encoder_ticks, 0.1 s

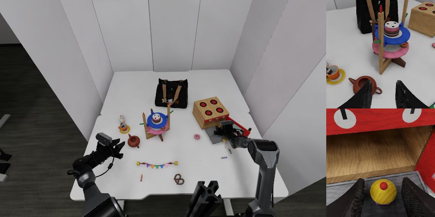R joints -7 127 -65 -16 -29 8, 545 -302 45, 86 11 -50, 12 -99 0, 43. L joints 39 65 -38 -75 63 107, 303 305 255, 77 -46 -44, -51 -86 -1, 26. Camera -129 78 961, 68 1 -73, 0 -100 -2
1973,3498,1305,1869,1718,2137,43,2488,2792,1619,1190,2770,3263,26

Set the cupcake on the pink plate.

1973,3498,1305,1869,1719,2137,40,2488,2792,1619,1190,2770,3263,27
